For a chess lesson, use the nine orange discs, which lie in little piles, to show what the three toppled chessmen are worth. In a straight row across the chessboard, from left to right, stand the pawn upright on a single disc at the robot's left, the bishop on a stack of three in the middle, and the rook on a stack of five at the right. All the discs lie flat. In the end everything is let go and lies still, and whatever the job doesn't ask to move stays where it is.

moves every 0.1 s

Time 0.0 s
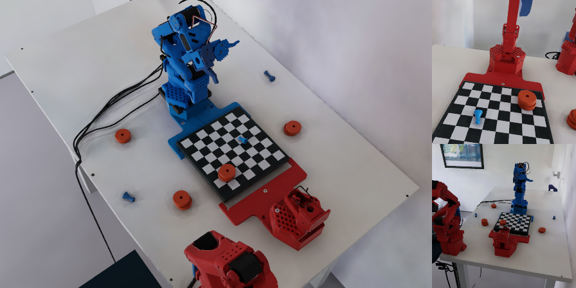C555 R505678417543570443576506565086

R498502497501503501460
R495505494502505503460
R490510489504510505469
R487512485506514506488
R485514485507515506500
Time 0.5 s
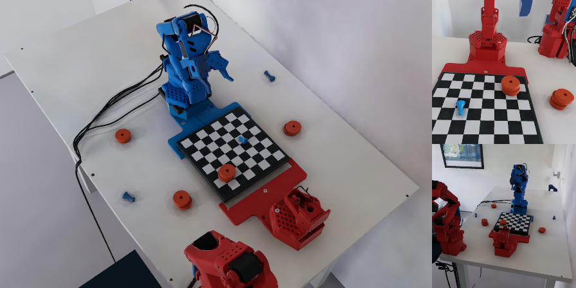C555 R501683412528576442586507551045

R483515485507515506500
R480515486508516506500
R479515487509516505500
R477515489509515504500
R476515490509515503500
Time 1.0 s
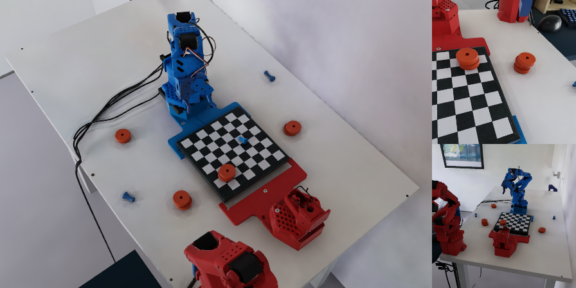C555 R490691405505586449597508523045

R474515492510516502500
R473515494510516501500
R473515497510515501500
R472515499510515500500
R471515501510515499500
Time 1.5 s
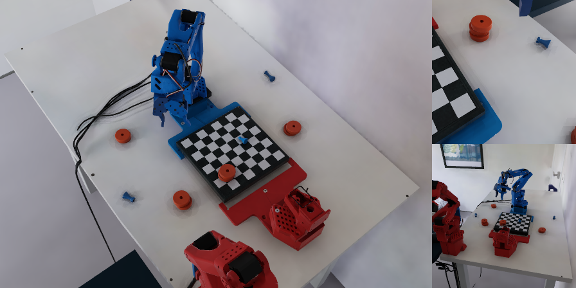C555 R475699402491594467600507494045

R470514503509515498500
R469513505508516497500
R470513506508515496500
R470514509508515496500
R470513512507515495500
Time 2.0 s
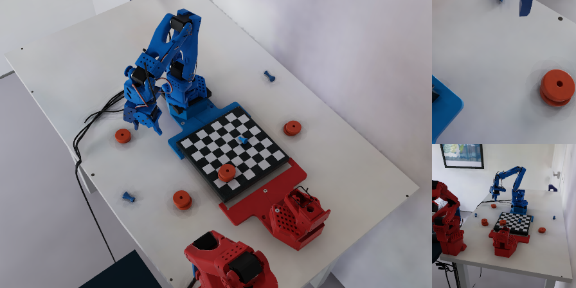C555 R460708406491599486594503465045

R483507507504508497500
R483506509503508497500
R476510514505512495500
R482507510503509497500
R487507509502506498500
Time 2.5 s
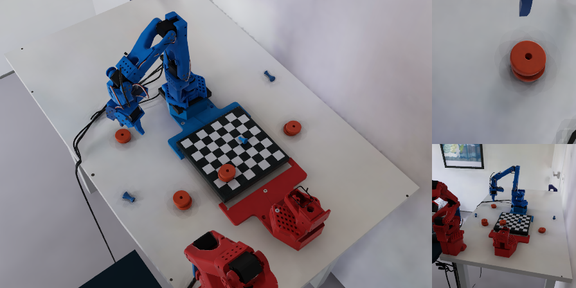C555 R451712411497600494586500449045

R486509511502507497500
R487508510502507497500
R489506508501505498500
R492504505501502499500
R495504503500501499500
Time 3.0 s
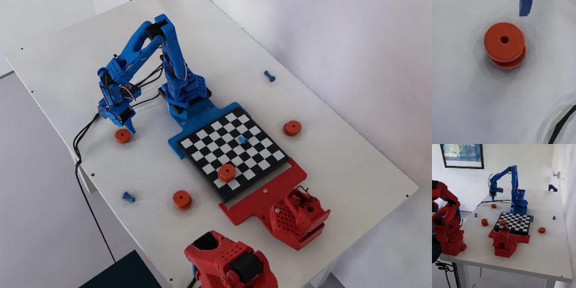C555 R447716415501600497580497440045

R496506503
R497506503500501500500
R497506502
R497506503500500499500
R497506503501501499500
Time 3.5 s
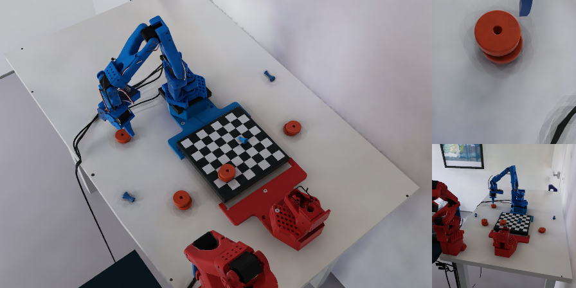C555 R446720416502600498579497438045

R498503502
R498500501
R498499500
hold
R498499501
R498499501
hold
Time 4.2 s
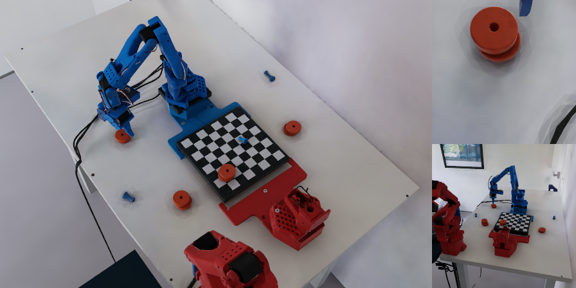C555 R445720416502600498578497438045

hold
hold
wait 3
R499506500
R498511501
R498511502500501499500
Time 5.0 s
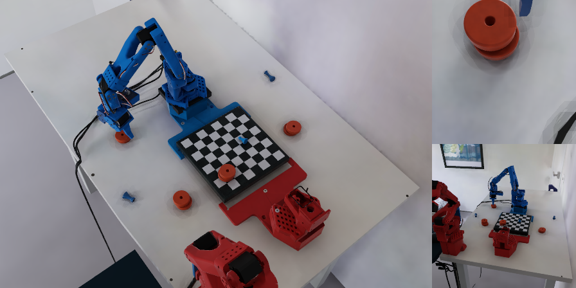C555 R445723416503600498578497438045

R498506501
R499505500
R500506500
R500507500
R500508500
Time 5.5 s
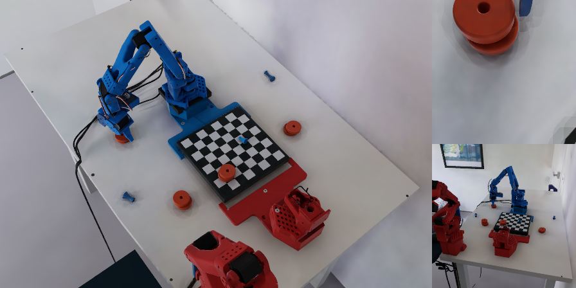C555 R444726417503600498578496438045

R500507500
R500504500
hold
hold
hold
R500500500500500501493
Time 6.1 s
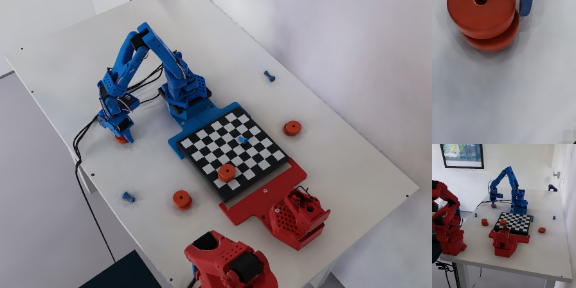C555 R444727417503600498578496438044

R500500500500500500493
R500500500500500500487
R501500501500500500487
R501500501500500499487
R500500499500500500487
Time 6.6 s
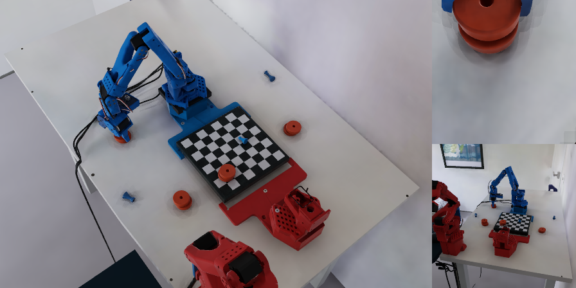C555 R444727416502600497578497438033

R500500500500500500493
R500500500500500500493
R501491499500500500493
R502483497
R508482485500495501490
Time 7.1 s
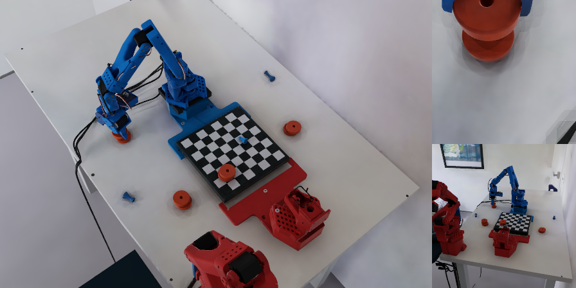C555 R444723415501600497579497439033

R515486474500492500490
R515490475500493500490
R517494477500493500490
R520495474499491501490
R523495473499490501490
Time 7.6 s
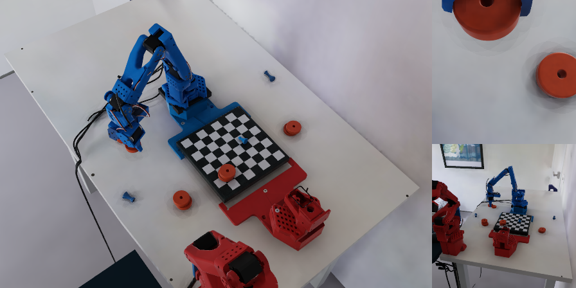C555 R454720403502600498588497452033

R513497484500495500490
R515497487500495500490
R525497482500493500490
R529497479499491500490
R516498488499495500490
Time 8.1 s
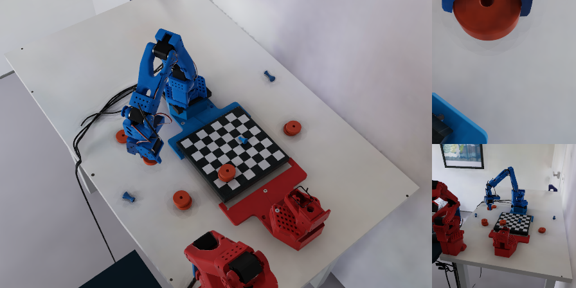C555 R465719394501600497593498464033

R518497491500495500490
R529497488500493500490
R533497486500491500490
R518497491500495500490
R520498495499495500490
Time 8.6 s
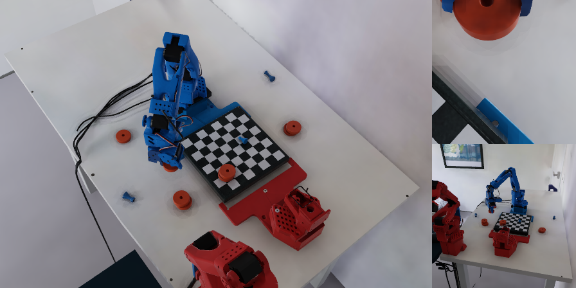C555 R477717389501600497597498475032

R531497494499492500490
R536497494500491500490
R519499497501496500490
R520498499500495500490
R531498501500493500490
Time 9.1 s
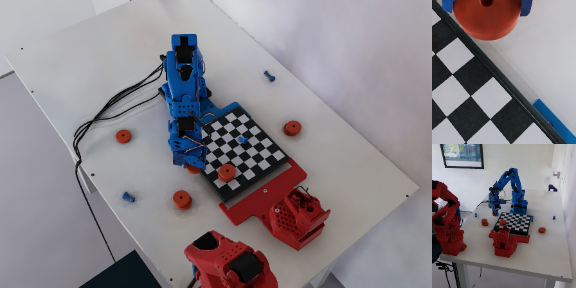C555 R491716388502600497599498487032

R537497502500491500490
R520498501500495500490
R520498504500495500490
R530498508500493500490
R535497508500491500490
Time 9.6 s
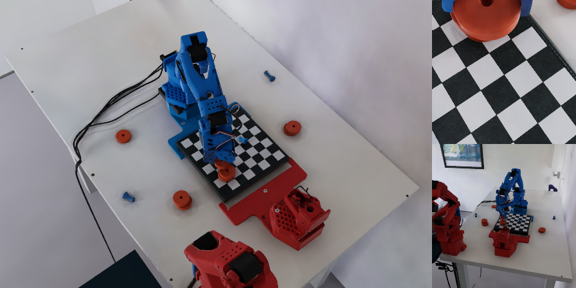C555 R505715390502600497600498500032

R520497504500496500490
R516500507500496500490
R520502510501495500490
R520503510501495500490
R515502507500497500490
